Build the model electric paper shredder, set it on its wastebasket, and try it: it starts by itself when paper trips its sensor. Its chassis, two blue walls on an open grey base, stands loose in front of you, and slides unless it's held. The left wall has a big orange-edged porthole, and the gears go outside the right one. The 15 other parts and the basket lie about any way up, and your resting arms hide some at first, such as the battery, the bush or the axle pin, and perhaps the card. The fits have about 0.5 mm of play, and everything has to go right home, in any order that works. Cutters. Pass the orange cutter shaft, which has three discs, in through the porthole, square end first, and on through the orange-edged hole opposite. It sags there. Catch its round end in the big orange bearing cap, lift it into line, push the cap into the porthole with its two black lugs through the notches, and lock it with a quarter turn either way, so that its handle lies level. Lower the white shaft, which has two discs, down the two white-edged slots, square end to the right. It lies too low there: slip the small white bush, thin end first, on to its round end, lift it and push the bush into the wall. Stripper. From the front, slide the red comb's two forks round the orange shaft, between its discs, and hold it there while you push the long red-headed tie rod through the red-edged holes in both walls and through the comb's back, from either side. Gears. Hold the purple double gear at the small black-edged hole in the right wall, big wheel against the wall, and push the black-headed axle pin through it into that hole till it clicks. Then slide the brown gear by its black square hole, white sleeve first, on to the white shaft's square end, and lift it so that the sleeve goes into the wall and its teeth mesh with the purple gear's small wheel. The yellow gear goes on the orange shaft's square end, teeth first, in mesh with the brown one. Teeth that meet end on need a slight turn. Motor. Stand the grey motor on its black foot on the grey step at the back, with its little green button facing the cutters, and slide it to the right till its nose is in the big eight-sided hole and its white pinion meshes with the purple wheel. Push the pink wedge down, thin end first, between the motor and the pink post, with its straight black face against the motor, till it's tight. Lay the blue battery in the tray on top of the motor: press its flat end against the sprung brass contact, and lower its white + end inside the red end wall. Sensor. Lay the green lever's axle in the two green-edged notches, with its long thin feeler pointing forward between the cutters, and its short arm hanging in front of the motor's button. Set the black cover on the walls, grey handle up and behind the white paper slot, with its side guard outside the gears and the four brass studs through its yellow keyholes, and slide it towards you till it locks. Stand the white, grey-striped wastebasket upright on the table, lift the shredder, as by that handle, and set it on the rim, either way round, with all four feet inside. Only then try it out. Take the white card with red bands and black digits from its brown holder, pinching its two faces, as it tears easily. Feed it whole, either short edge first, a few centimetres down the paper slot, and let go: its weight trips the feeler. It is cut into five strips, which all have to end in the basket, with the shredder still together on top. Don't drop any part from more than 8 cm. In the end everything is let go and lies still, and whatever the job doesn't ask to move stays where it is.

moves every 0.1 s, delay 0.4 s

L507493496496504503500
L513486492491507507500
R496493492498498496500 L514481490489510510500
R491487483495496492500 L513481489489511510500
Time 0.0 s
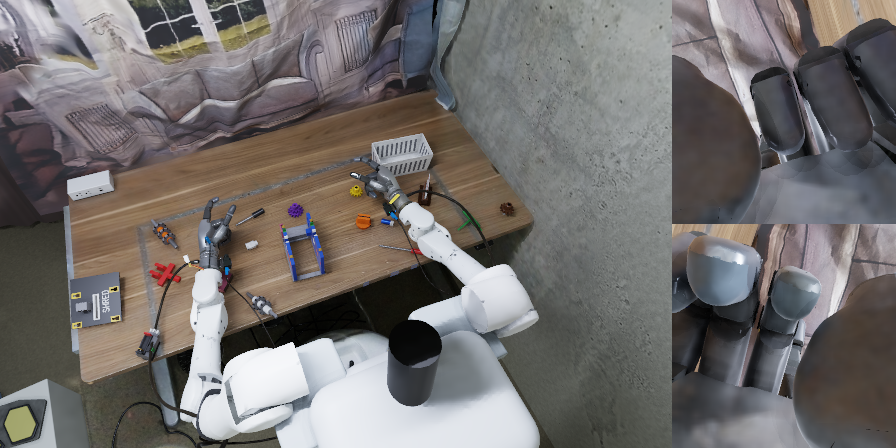C557 R514775481401498515488456411095e598748360 L419774445569489572441548565095e429747299

R487477477493493489500 L512483490488511510500
R484474474492491487500 L512483491488511511500
R483470475493491486500 L510482493489511511500
R482469476493492487500 L509481494489511510500
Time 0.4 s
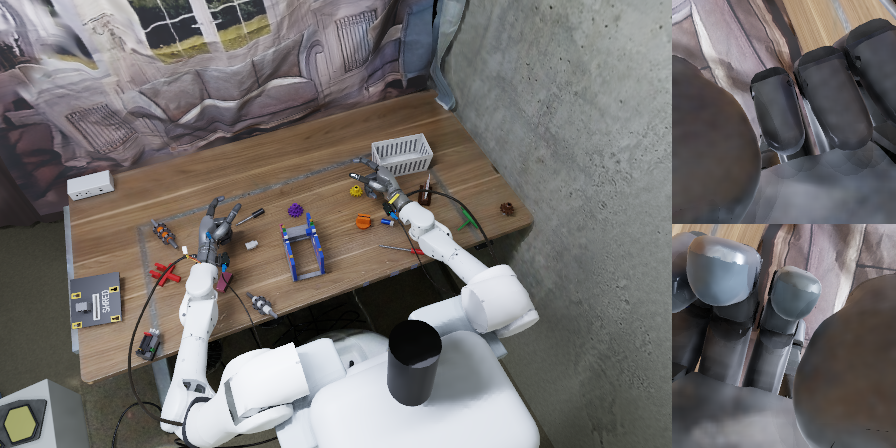C557 R513773479401504513487453413095e603746360 L424770443577505564443551564095e422742294

R487478486496495492500 L504486497493507507500
R487476488497495492500 L505487498494507507500
R486477484494493489500 L509491496491509508500
R487476488497494492500 L507490498493507506500
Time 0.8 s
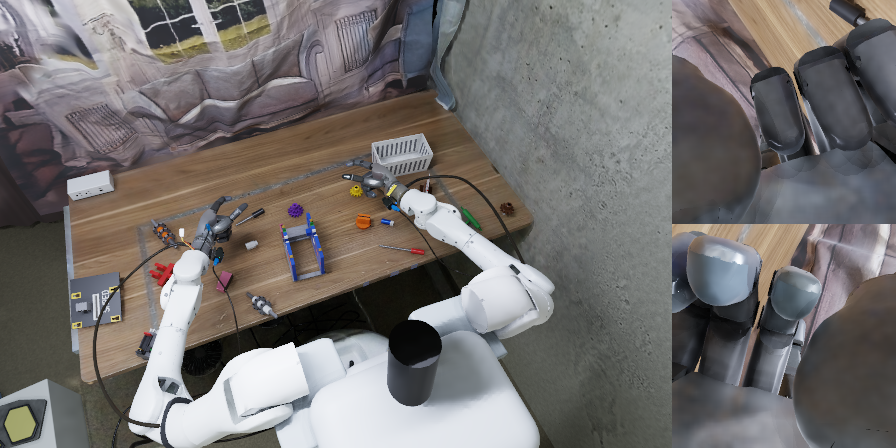C557 R507765469403523500487444418095e613739363 L429766439583525549446556563095e413732293

R486473490497495492500 L505486499494506506500
R484476484493494489500 L508490496491508508500
R486474489496494492500 L507489498493507507500
R485470491497495492500 L505485500494507506500
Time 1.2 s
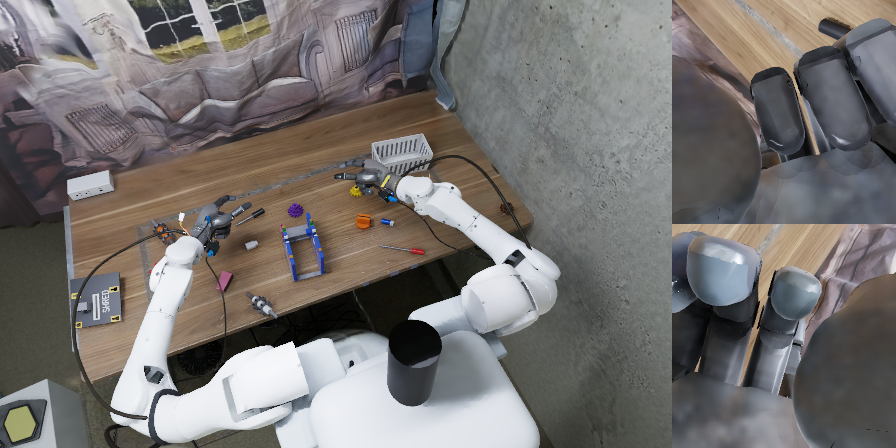C557 R502757464406534491486441420095e614732370 L431762438585537538447557563095e407724296

R483474484494494489500 L507488497491508507500
R484474487496494492500 L506489499493507506500
R485471491497494492500e480469533 L507485500494508507500
R484475485494493488500e480451540 L509487497491509508500
